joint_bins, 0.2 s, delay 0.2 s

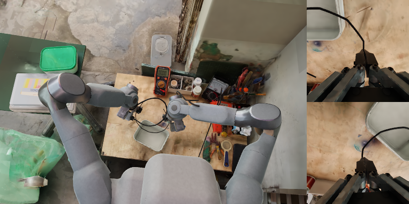R joints 15 66 -80 97 -37 25 -58, 400 -6 100, 10 9 -99, -34 94 5, 2. L joints -42 -59 121 -99 44 -22 19, 431 175 98, 10 -10 -99, 39 92 -5, 2. Camera 40 59 1408, 33 2 -94, 10 -99 1

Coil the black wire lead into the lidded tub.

129 127 126 133 116 134 136 0 129 128 127 126 157 123 114 0
